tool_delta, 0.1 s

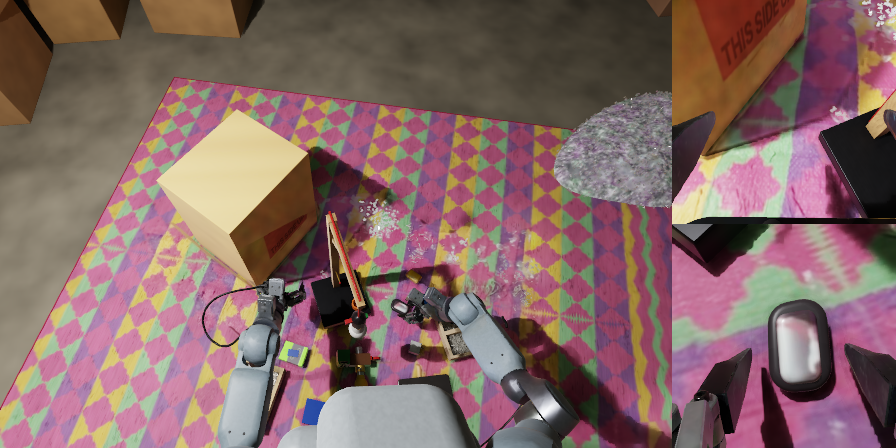R 196 1452 460, -50 82 29, 50 0 87, 64. L -183 1255 487, 11 59 80, 99 -3 -11, 101. Camera 1476, -2 88 48, 100 2 0

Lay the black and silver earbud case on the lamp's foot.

R500500507500500500499
